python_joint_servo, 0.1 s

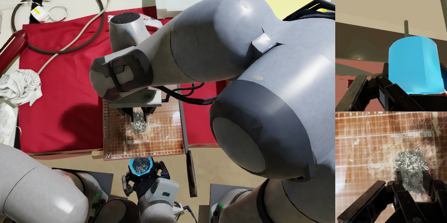R joints 22 15 24 -135 11 130 30, 251 90 60, -41 -5 -91, -15 99 1, 35. L joints -25 -76 -128 -164 -67 124 -94, 117 72 -11, 67 34 -66, -45 89 0, 72. Camera -1 -26 907, 31 3 -95, 10 -100 0
right.servo_j([0.390, 0.267, 0.416, -2.362, 0.191, 2.275, 0.515])
right.gripper.move(0.035)
left.servo_j([-0.434, -1.324, -2.231, -2.860, -1.178, 2.159, -1.640])
left.gripper.move(0.072)

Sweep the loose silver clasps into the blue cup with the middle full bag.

right.servo_j([0.401, 0.217, 0.438, -2.441, 0.223, 2.307, 0.523])
right.gripper.move(0.000)
left.servo_j([-0.426, -1.330, -2.227, -2.853, -1.175, 2.158, -1.637])
left.gripper.move(0.031)
